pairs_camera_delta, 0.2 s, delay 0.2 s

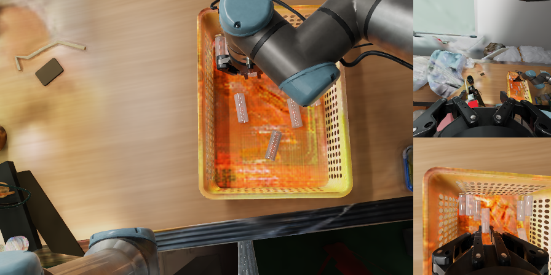R 96 -137 881, 14 14 98, 99 -5 -14, 22. L -470 76 264, 10 -33 94, 97 -17 -17, 88. Camera 906, -15 -15 -98

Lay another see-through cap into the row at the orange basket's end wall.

R: position x=+0 y=-3 z=+3 rotation rx=+0.0 ry=+0.1 rz=+0.3 grip=-22
